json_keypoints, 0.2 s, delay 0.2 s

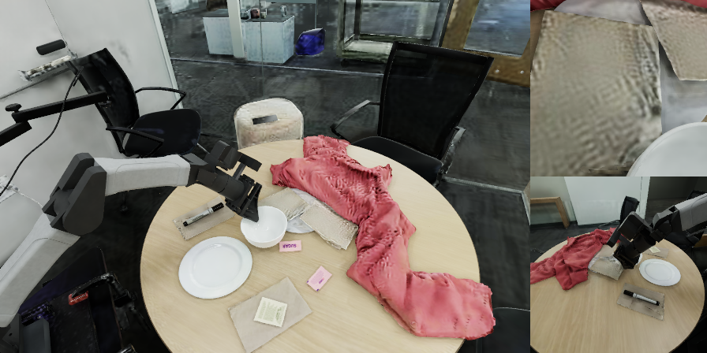R 604 64 45, 63 -18 -76, 2 -97 24, 37. Camera 345 -495 689, 38 68 -63, 84 -54 -8
{"arm": {"points": [529.3, 85.1, 136.4, 603.9, 91.3, 38.4, 604.9, 36.2, 52.1]}}

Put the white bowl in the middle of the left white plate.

{"arm": {"points": [532.9, 85.4, 146.4, 609.8, 90.6, 50.1, 610.0, 35.8, 63.8]}}
